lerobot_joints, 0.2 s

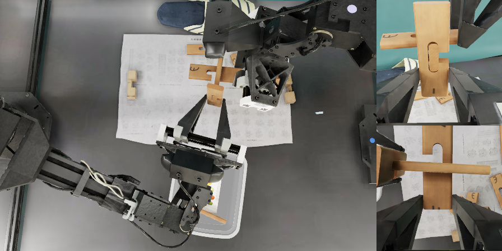R joints -12 -3 5 3 67 -7, 76 -55 246, 3 36 -93, 100 -9 0, 27. L joints -23 31 0 86 97 -124, 26 -13 218, 97 -24 1, -24 -97 4, 27. Camera -141 14 790, 22 3 -98, 3 -100 -2
{"right_j1.pos": -11.7, "right_j2.pos": -3.2, "right_j3.pos": 5.2, "right_j4.pos": 2.5, "right_j5.pos": 66.9, "right_j6.pos": -7.0, "right_grip.pos": 45, "left_j1.pos": -22.6, "left_j2.pos": 31.2, "left_j3.pos": 0.4, "left_j4.pos": 85.9, "left_j5.pos": 97.2, "left_j6.pos": -123.9, "left_grip.pos": 45}

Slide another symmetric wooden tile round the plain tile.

{"right_j1.pos": -11.9, "right_j2.pos": -3.1, "right_j3.pos": 5.1, "right_j4.pos": 2.3, "right_j5.pos": 67.1, "right_j6.pos": -7.0, "right_grip.pos": 0, "left_j1.pos": -22.5, "left_j2.pos": 31.6, "left_j3.pos": 0.4, "left_j4.pos": 86.0, "left_j5.pos": 97.4, "left_j6.pos": -123.8, "left_grip.pos": 0}
